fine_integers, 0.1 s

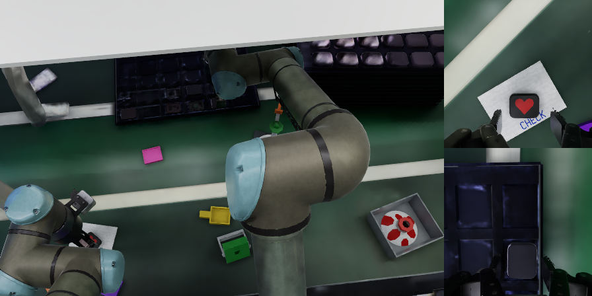R 716 -56 40, 1 0 -100, -100 -1 -1, 52. L 309 339 62, 1 -1 -100, -69 -72 0, 63. Camera 72 2 1024, 43 -5 -90, -11 -99 0
71601,-5597,4030,-22226,22082,-141,5198,30880,33895,6198,29121,-11708,137,6254

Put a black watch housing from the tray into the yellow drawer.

71532,-5597,3421,-22255,22109,-93,5203,30886,33896,6186,29117,-11707,137,6257
